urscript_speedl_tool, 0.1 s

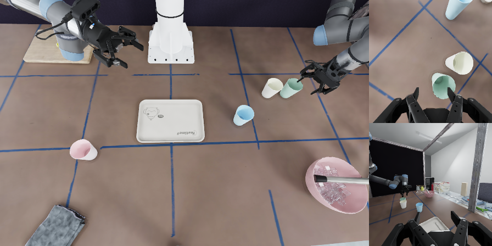R -140 398 409, 87 18 -46, -47 1 -88, 87. L 600 598 465, -9 99 10, -67 -13 73, 80. Camera 704, 4 91 41, 100 -5 0

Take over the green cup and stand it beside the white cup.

speedl(in_tool([0.000, 0.000, 0.000, 0.00, 0.00, 0.00]), a=5) # right
rq_move(1) # right
speedl(in_tool([0.001, -0.003, -0.104, 0.00, 0.00, 0.00]), a=5) # left
rq_move(0) # left
